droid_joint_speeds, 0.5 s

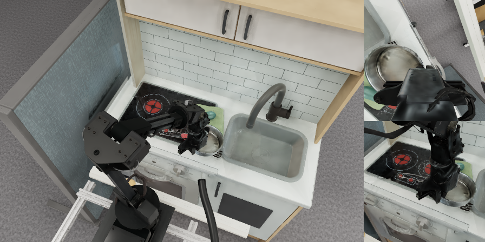R joints -15 -6 44 0 54 100, 206 -59 134, -3 2 -100, -89 45 3, 5. Camera -183 -186 859, 52 21 -82, 38 -92 0

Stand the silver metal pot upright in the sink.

[-0.59, 0.50, -0.50, 0.01, 0.00, -0.34, 1.00]
